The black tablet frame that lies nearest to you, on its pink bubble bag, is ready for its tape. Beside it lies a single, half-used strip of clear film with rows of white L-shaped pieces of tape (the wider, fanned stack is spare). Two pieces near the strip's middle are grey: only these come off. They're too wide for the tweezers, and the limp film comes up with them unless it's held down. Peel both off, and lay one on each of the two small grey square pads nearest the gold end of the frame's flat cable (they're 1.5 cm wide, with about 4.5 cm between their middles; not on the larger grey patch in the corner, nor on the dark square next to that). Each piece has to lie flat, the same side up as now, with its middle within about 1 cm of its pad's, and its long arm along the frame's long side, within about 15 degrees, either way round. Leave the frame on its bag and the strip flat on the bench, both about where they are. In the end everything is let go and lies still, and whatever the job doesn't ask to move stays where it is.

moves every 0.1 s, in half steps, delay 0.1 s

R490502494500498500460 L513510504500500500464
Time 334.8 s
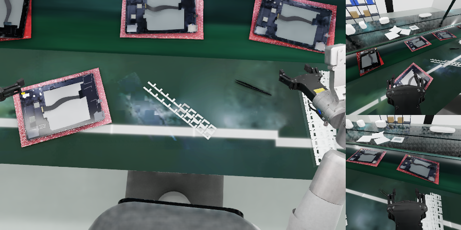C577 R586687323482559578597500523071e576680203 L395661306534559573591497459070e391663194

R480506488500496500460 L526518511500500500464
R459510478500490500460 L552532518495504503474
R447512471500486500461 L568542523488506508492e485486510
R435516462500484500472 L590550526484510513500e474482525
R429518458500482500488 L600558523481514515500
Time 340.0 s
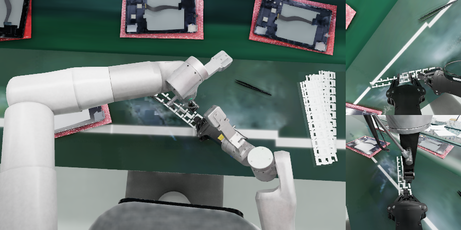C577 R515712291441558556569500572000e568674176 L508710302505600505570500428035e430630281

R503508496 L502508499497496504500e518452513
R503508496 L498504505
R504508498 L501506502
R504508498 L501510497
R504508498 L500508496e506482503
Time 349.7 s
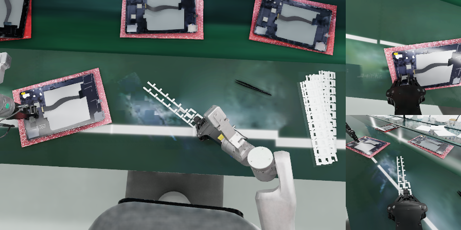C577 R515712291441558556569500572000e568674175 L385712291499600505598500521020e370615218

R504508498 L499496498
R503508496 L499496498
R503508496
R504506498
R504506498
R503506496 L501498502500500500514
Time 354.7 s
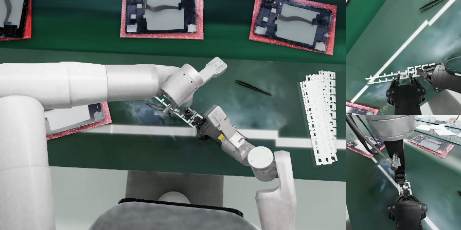C577 R516712291441558556569501572000e568674176 L505711297505600504571499430033e428621282

L500506500
L502506499
L501506497e505490502
L502504499e506484503
L499504503
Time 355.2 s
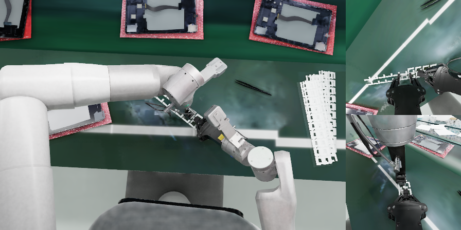C577 R516712291441558556569501572000e568674176 L505713297504600503571499430033e429623282

L499506503
L500508500
L500508500
L501508497
L500500500
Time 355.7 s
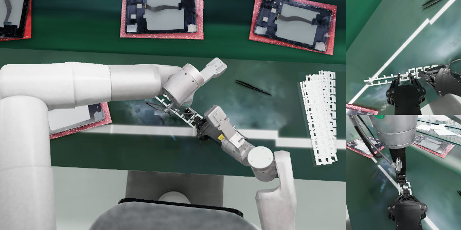C577 R516712290441558556569501572000e568674176 L505714298503600503571500430033e430622283

hold
R502496499 L500498500
R502496499
L500502500
L500504500
R502498499 L500504500500500500481
L500504500500500500481
L498504501500500500485
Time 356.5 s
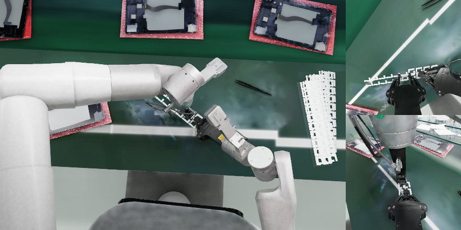C577 R516712290441558556569501572000e568674176 L505714298504600503571499430025e430622283

L498502501500500500494
R502500499 L498502501500500500494
L498502501500500500494
L498498501500500500504
L498492501
R502502499 L498488501502500499500
L498484501
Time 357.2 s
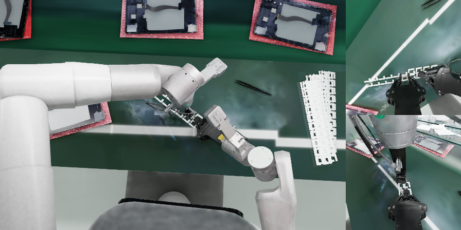C577 R516712290441558556569501572000e568674176 L505713297504600503571499430020e429622283

L498480501504500495500
L499476503506500495500
R502504499 L501478502504500495500
R502504499 L502480504504500495500
R502504499 L501488502
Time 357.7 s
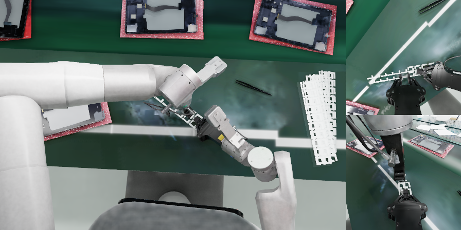C577 R516712290441558556569500572000e568674175 L505709297506600506571500429020e427620282

R502506499 L499494503
R502506499 L501496502
R502506499 L501496502e503490501
R502506499 L501496502
R502506499
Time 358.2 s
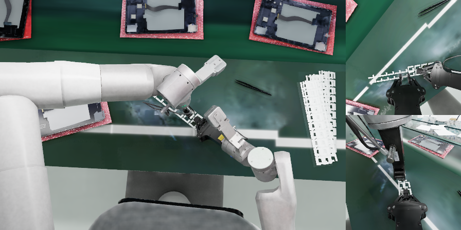C577 R516712290441558556569500572000e568674175 L504708298507599507571500430020e425619282

R502504499
R502504499
R502498499 L484494499503500496500
R502490499 L464488500507500492500
R508476494 L429482505509492491500
R512464492 L408476505507486492500
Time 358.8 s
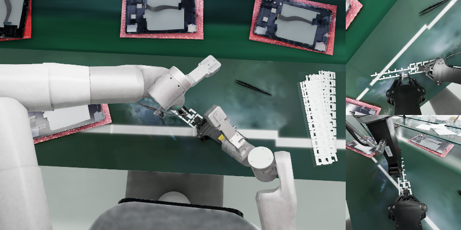C577 R516712290441559555569501572000e568674175 L500707298511599510571500430020e418619279

R518454486504498500534 L382478507506474495500
R522450482505498502534 L366480506504466495500e377502419
R527458475504500500527 L355486507504464498500e384506407
R530462471504500500508 L357490506502464499500
R526468473 L356494505498462501500
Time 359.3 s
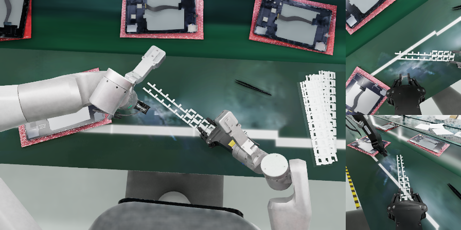C577 R523706284442560555569501572033e572670170 L469702299511598517586499449020e391617262

R524474476 L356496505496462502500
R516476483 L356502505495462503500
R511478487 L358504504492462502500
R505478493 L356506505492462502500
R501480497 L354508506492462502500e473506426
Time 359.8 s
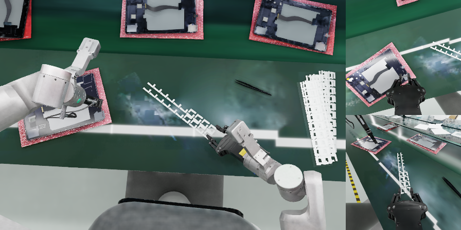C577 R529704278442560555569501572034e574665164 L434702300504599515598499479020e376616240

R496480502 L354514506492462502500
R494482505 L355518503489460501500
R494480505 L372518501491466500500
R494480505 L386518502493470499500
R496486505 L412518500494476501500
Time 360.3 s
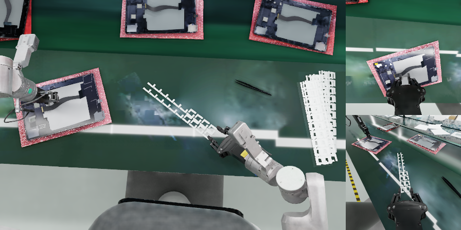C577 R529703278442560555569501572034e574664163 L401705301500600508600499509020e372616228

R497494504 L430518500494482501500
R499496503 L456514498496488500500
R498496501 L470510498498492501500
L488506499
L493504499
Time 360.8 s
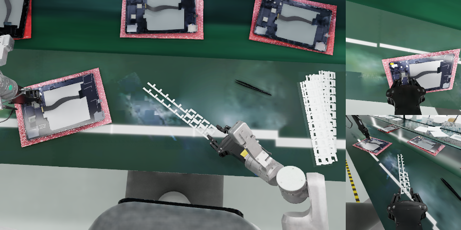C577 R529702278442559556569500572034e574664163 L388708302499600505598500521020e372616227

L496502497
hold
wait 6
L498504501
L499506503
L501508502
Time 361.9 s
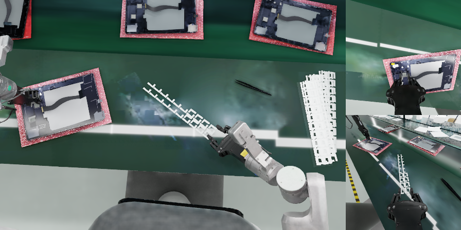C577 R528702278442559556569500572034e574664163 L387709301499600505598500521020e372616227

L502508504
L502510504
L501508502
L501506502
L501508502
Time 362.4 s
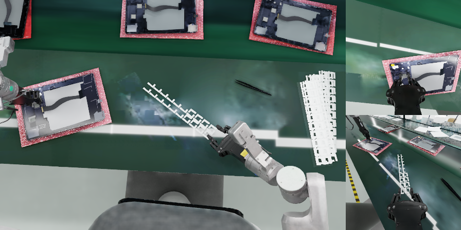C577 R528702278442559556569500572034e574664163 L387711302499600505598500521020e372617228

L501506502
L503506501
L501506502
L501508502
L501508502
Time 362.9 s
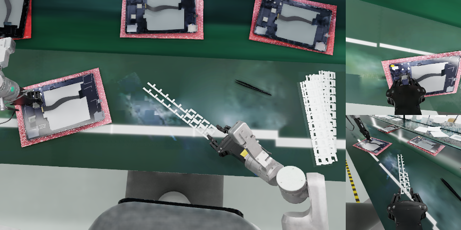C577 R528702278442559556569500572034e574664163 L387712302499600505598500521020e372617228

L503508501
L500500500
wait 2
L500498500
L501496497
hold
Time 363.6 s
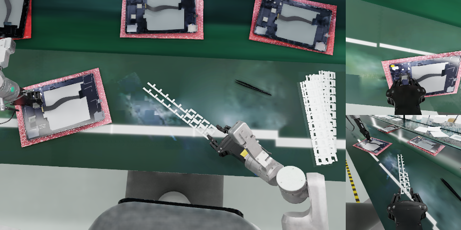C577 R528702278442559556569500572034e574664163 L387712302499600505598500521020e372617228

hold
hold
hold
L501498502500500500514
L501498502500500500514
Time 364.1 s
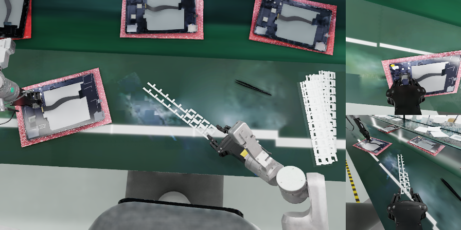C577 R528702278442559556569500572034e574664163 L387712301499600505598500521022e372617228

L501498502500500500511
L501498502
L501496502
L501494502
L500486500
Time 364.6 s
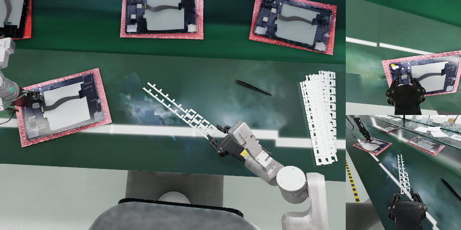C577 R528702278442559556569500572034e574664163 L387712301499600505598500521033e372617227

L499478498
L502462486
L504450473
L506458468
L506474468
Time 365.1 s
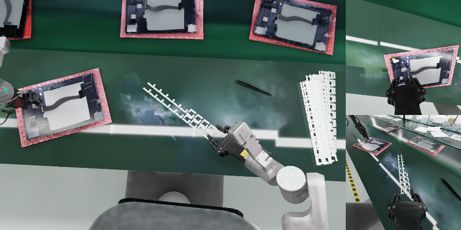C577 R528702278442559556569500572034e574664163 L388704297499600504598500521033e371616223

L503488476
L501492484
L501496493
hold
hold
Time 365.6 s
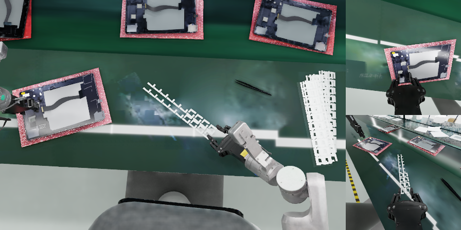C577 R528702278442559556569500572034e574664163 L389701293499600505598500521033e370615217

hold
hold
hold
hold
hold
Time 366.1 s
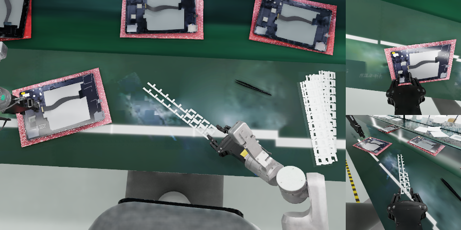C577 R528702278442559556569500572034e574664163 L389701293499600505598500521033e370615217

hold
hold
hold
hold
hold
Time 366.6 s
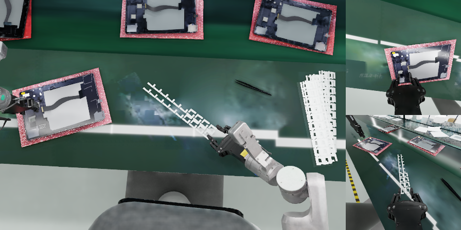C577 R528702278442559556569500572034e574664163 L389701293499600505598500521033e370615217

hold
